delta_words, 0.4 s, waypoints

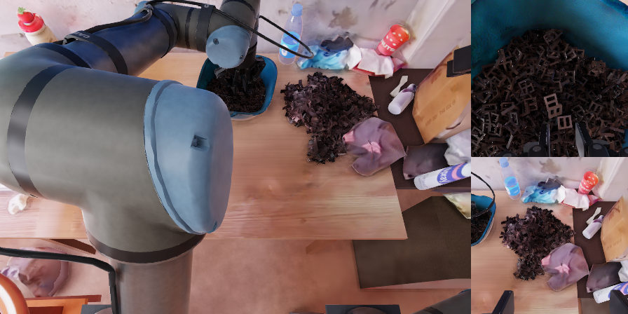R 338 320 287, -1 86 51, 100 0 1, 88. L 14 685 547, 0 100 0, 94 0 34, 27. Camera 753, 0 90 43, 100 0 0

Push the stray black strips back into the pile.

R open 1 L left 10 up 72 near 25 tipaway 0 open 1
